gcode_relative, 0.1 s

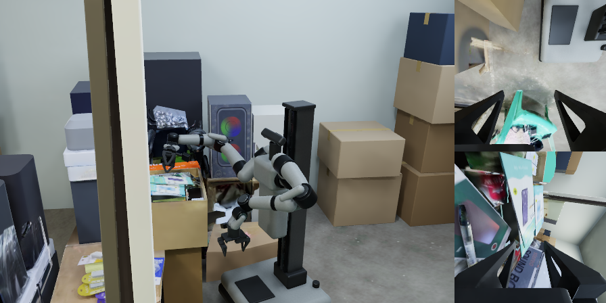R 509 -260 312, 41 83 -38, 3 40 91, 51. L 338 174 27, -1 -2 -100, -100 1 1, 90. Base. Camera 1024 1586 1088, -39 -85 -34, -91 42 0

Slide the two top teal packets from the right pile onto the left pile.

T1 G91 G1 X0.7 Y2.4 Z-5.4 A0.0 B0.4 C0.5 S51.8
T2 G91 G1 X0.0 Y0.0 Z0.0 A0.0 B0.0 C0.0 S89.3
